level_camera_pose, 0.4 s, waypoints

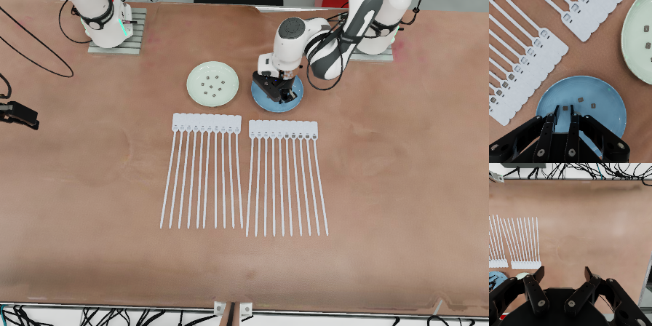R -497 614 289, 0 100 9, -100 -1 5, 89. L 143 996 587, 0 100 -2, -64 2 77, 28. Camera 1022, 1 95 31, 100 -1 0
R376653322500600509400499505089 L536749397500600498436502577028

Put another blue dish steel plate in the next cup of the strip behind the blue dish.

L537751397501600497436503577027
